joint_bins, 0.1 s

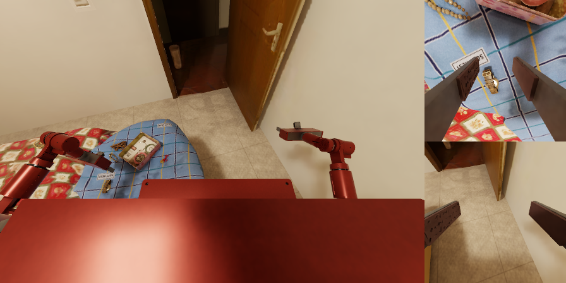R joints 112 -77 -86 -77 17 52 -9, 609 -406 140, 75 0 -66, 1 -100 0, 94. L joints -90 -53 100 -105 -36 96 -1, 384 566 108, 2 0 -100, -27 -96 -1, 44. Torso joints 48. Base. Camera 113 0 811, 52 2 -85, 0 -100 -2

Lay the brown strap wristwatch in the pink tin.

128 128 128 128 128 128 128 255 140 122 111 121 133 134 115 120 128 128 128 128
